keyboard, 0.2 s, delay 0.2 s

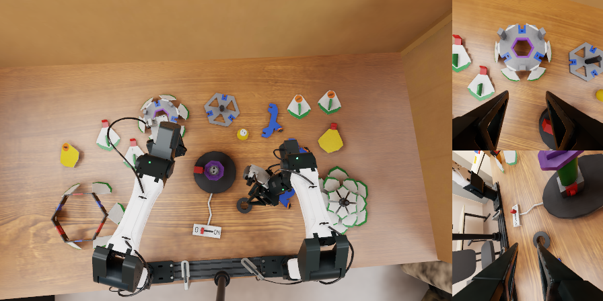R 91 990 -22, -67 66 -35, 23 63 75, 28. L -178 990 155, -10 90 43, 96 -2 26, 57. Camera 1115, 1 99 12, 100 -1 0

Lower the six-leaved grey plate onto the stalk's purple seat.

R> x1 L> f4 w2
